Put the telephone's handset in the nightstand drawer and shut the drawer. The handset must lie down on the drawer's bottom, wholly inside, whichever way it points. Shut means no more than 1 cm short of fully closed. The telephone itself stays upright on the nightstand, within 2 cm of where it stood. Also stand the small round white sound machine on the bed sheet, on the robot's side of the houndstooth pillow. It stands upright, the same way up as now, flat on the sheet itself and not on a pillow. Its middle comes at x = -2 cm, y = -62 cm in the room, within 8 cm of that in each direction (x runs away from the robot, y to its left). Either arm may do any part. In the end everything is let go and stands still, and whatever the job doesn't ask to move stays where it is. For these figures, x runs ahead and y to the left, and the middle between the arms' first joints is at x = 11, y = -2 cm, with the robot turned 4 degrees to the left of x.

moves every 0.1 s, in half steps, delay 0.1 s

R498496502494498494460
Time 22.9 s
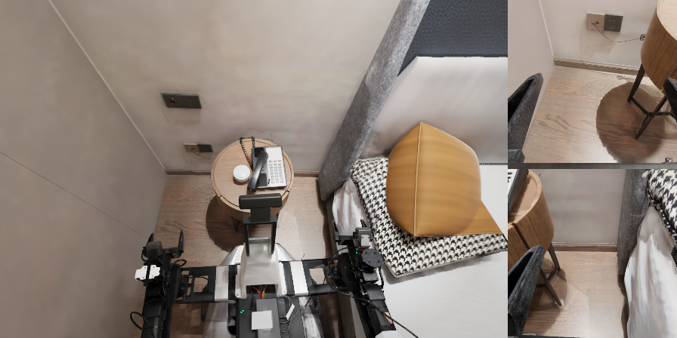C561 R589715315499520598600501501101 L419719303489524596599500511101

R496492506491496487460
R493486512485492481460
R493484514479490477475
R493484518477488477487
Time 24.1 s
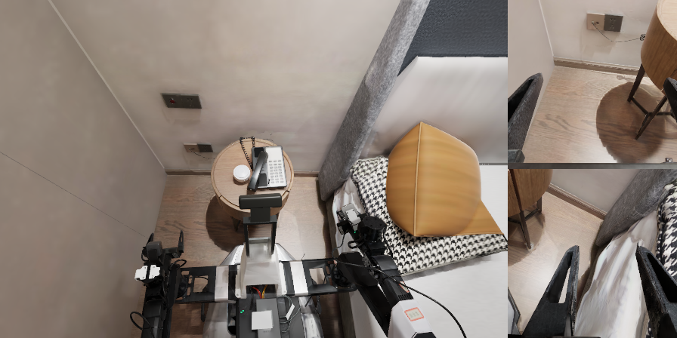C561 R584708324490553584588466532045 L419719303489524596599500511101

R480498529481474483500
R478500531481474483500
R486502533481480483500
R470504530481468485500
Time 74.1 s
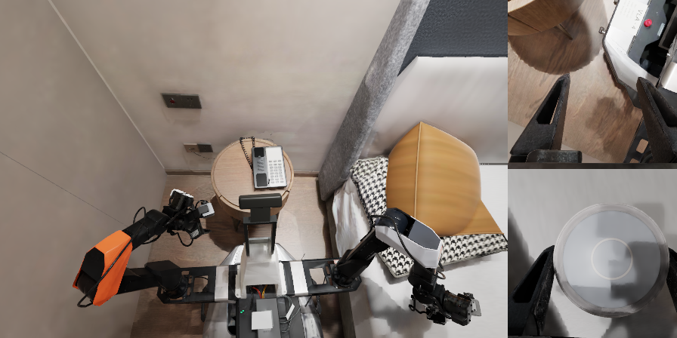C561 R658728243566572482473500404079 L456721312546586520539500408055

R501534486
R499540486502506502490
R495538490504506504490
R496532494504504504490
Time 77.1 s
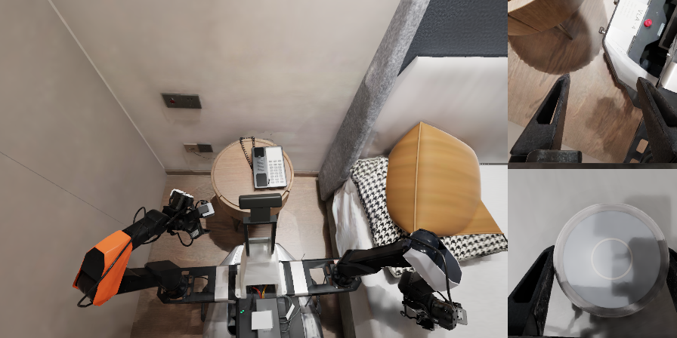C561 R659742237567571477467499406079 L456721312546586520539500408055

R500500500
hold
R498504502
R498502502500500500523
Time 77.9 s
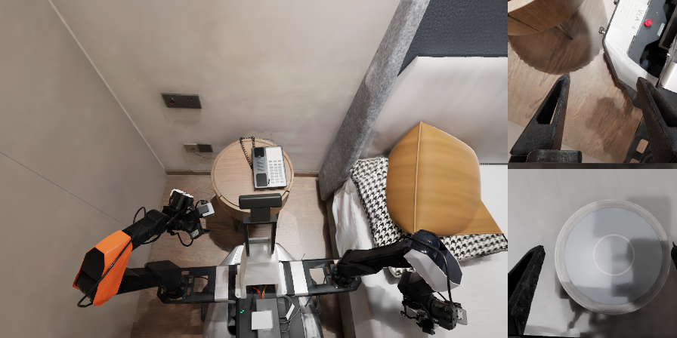C561 R659743237567571477467499406100 L456721312546586520539500408055

hold
hold
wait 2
R498494500
R496486502
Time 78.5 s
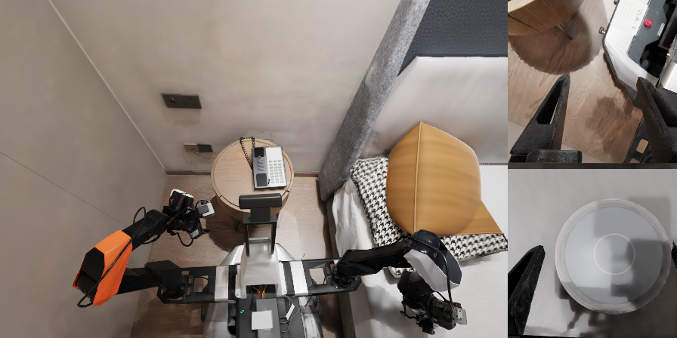C561 R659743237567571477467499406100 L456721312546586520539500408055

R492474501
R494464502
R492460499
R492460499
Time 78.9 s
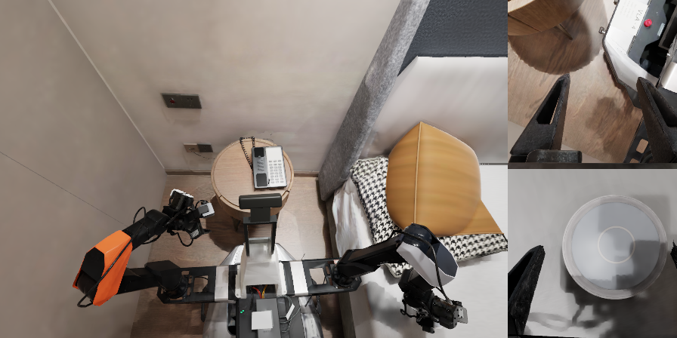C561 R657739238566572477468500405100 L456721312546586520539500408055

R494460500
R494460500
R494460500
R494458500
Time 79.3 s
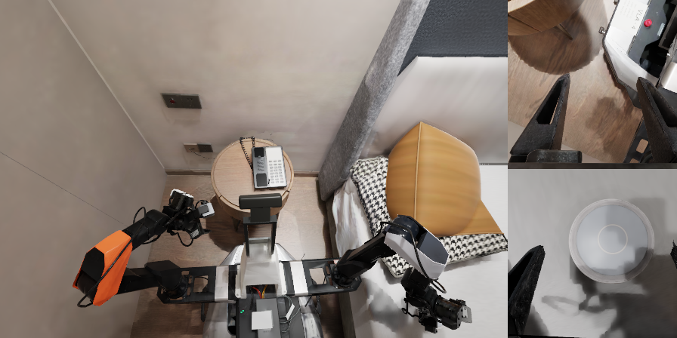C561 R655733239566572477468500405100 L456721312546586520539500408055

R494458500
R494458500
R496470498
R500484498
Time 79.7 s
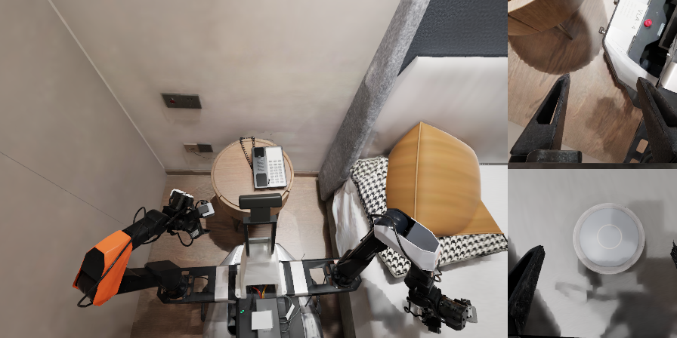C561 R654726239566572477467499405100 L456721312546586520539500408055

R500496498
hold
hold
hold
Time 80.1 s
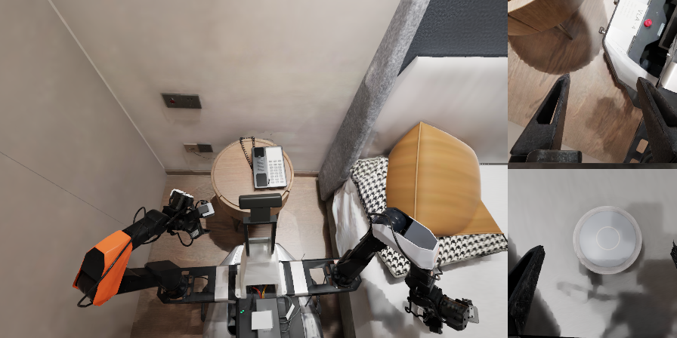C561 R654725239566571477467499405100 L456721312546586520539500408055

hold
hold
hold
hold
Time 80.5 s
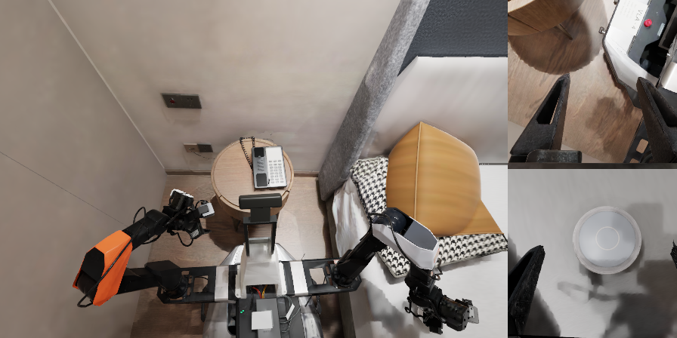C561 R654725239566571477467499405100 L456721312546586520539500408055

hold
hold
hold
hold
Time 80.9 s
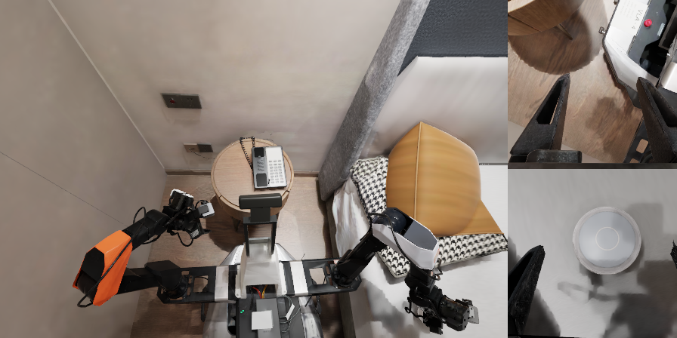C561 R654725239566571477468499405100 L456721312546586520539500408055

done
